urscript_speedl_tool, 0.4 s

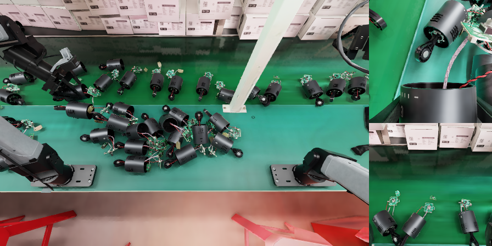R 436 247 359, 0 54 84, 100 -2 1, 98. L -384 445 362, 63 76 -14, 25 -37 -89, 55. Camera 560, 0 89 46, 100 0 0

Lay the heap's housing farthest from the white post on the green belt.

speedl(in_tool([0.000, 0.000, 0.000, 0.00, 0.00, 0.00]), a=5) # right
rq_move(0) # right
speedl(in_tool([0.002, -0.002, 0.011, -0.01, 0.00, 0.00]), a=5) # left
rq_move(128) # left
